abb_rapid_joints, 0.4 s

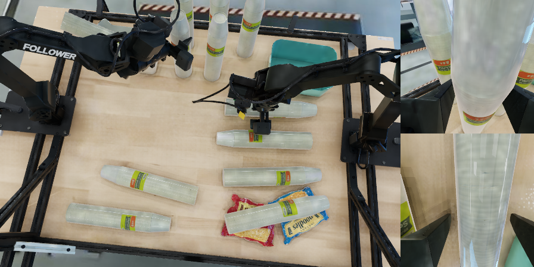R joints -8 105 62 -44 12 -12, 81 -151 27, 21 1 -98, 98 6 21, 73. L joints 15 85 48 7 -37 -20, 201 89 187, 75 -52 -40, -57 -82 1, 50. Camera -297 2 891, 31 1 -95, 9 -100 1
T_ROB_R: MoveAbsJ [-8.2,104.5,61.5,-44.5,11.7,-11.9], vmax, fine, tool0;
T_ROB_R: g_MoveTo 73.1;
T_ROB_L: MoveAbsJ [15.5,84.6,48.1,6.6,-36.5,-20.1], vmax, fine, tool0;
T_ROB_L: g_MoveTo 49.6;

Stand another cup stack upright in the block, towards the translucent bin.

T_ROB_R: MoveAbsJ [-8.2,104.5,61.5,-44.6,11.7,-11.9], vmax, fine, tool0;
T_ROB_R: g_MoveTo 20.8;
T_ROB_L: MoveAbsJ [15.5,84.7,48.0,6.7,-36.5,-20.1], vmax, fine, tool0;
T_ROB_L: g_MoveTo 74.0;
